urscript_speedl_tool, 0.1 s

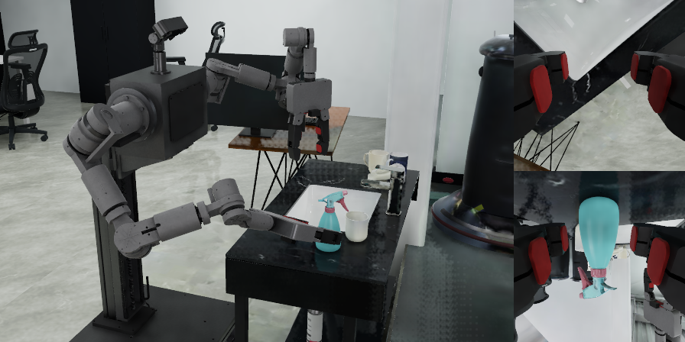R 199 816 1675, 57 43 70, -78 -1 63, 106. L 201 722 2175, 1 100 -1, -89 0 -46, 106. Camera 891, 0 34 94, 100 0 0

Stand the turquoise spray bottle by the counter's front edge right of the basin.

speedl(in_tool([0.000, 0.004, 0.049, 0.00, 0.00, 0.00]), a=5) # right
rq_move(0) # right
speedl(in_tool([0.000, 0.000, 0.000, 0.00, 0.00, 0.00]), a=5) # left
rq_move(0) # left
